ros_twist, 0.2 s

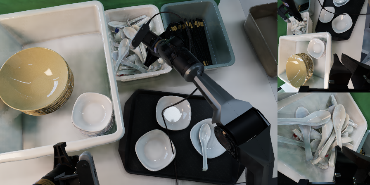R 547 -90 105, 55 11 -83, 66 -65 36, 13. L 174 145 225, 41 -36 -84, -91 -9 -41, 15. Camera 132 18 793, 34 -5 -94, -13 -99 0

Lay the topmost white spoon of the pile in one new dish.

right_twist: {linear: {x: -0.007, y: -0.007, z: 0.062}, angular: {x: 0.01, y: -0.03, z: 0.01}}
right_gripper: {position: 0.002}
left_twist: {linear: {x: 0.000, y: 0.000, z: 0.000}, angular: {x: 0.00, y: 0.00, z: 0.00}}
left_gripper: {position: 0.015}
